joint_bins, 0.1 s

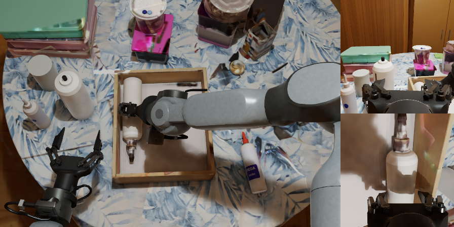R joints 23 76 -99 83 -22 -9 -25, 547 97 41, 41 38 -83, -1 91 41, 71. L joints 97 -75 -34 -129 -12 17 1, 421 206 217, 96 -15 -24, -15 -99 2, 89. Camera 111 2 1066, 38 -2 -93, -5 -100 0

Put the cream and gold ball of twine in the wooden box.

130 126 128 131 128 129 127 204 128 128 128 128 128 128 128 255
